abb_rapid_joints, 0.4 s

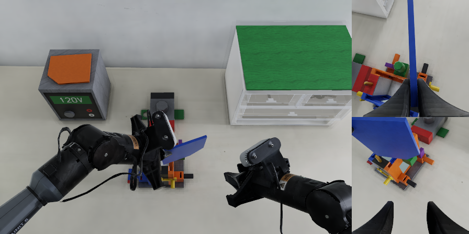R joints 26 55 -46 21 46 -16, 216 -128 260, 47 51 -72, 57 -80 -20, 33. L joints -39 82 -70 -16 49 41, 265 30 261, 31 -51 -80, -93 -35 -14, 6. Camera 4 4 865, 51 0 -86, 1 -100 0
T_ROB_R: MoveAbsJ [25.5,55.1,-46.0,21.5,45.5,-15.8], vmax, fine, tool0;
T_ROB_R: g_MoveTo 32.9;
T_ROB_L: MoveAbsJ [-39.4,81.5,-69.6,-16.1,49.3,41.5], vmax, fine, tool0;
T_ROB_L: g_MoveTo 5.8;

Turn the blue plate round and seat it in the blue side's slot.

T_ROB_R: MoveAbsJ [29.7,50.2,-44.5,16.3,45.8,-29.9], vmax, fine, tool0;
T_ROB_R: g_MoveTo 31.9;
T_ROB_L: MoveAbsJ [-37.5,85.0,-68.2,-32.2,48.3,73.7], vmax, fine, tool0;
T_ROB_L: g_MoveTo 0.0;
